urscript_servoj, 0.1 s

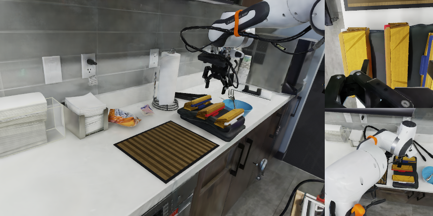R joints -13 17 -19 -100 5 117 65, 552 -322 211, -1 -1 -100, 99 -16 -1, 88. Camera 181 638 538, 52 -75 -41, -79 -60 11
servoj([-0.2297, 0.2890, -0.3290, -1.7486, 0.0939, 2.0454, 1.1366])
rq_move(0)

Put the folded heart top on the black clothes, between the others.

servoj([-0.2294, 0.2836, -0.3282, -1.7576, 0.0956, 2.0481, 1.1333])
